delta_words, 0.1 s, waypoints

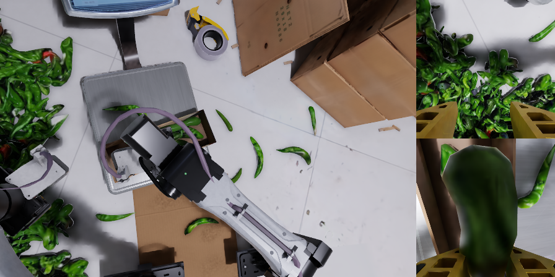R 29 631 50, -16 96 24, -30 -28 91, 24. L -215 585 -55, -1 100 -1, 73 0 -68, 44. Camera 851, 25 96 11, 97 -25 0

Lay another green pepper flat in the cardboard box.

R left 12 down 22 away 7 tipaway 2 ccw 2 tipright 2 close 5 L right 0 tipaway 0
